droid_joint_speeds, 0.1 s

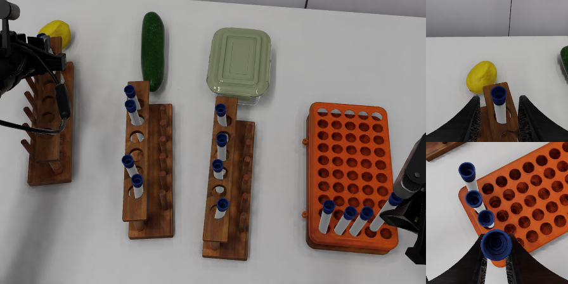R joints -12 84 -41 38 48 -93, 268 -236 132, 22 44 -87, 89 -46 -1, 11. L joints -2 106 -55 -2 -16 1, 493 297 140, 84 -1 -55, -1 -100 0, 29. Camera 11 -25 739, 49 5 -87, 9 -100 0

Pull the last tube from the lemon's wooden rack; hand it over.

[-0.03, 0.10, -0.01, 0.03, -0.01, -0.13, 1.00, 0.03, 0.14, -0.10, 0.18, -0.04, -0.36, 0.71]
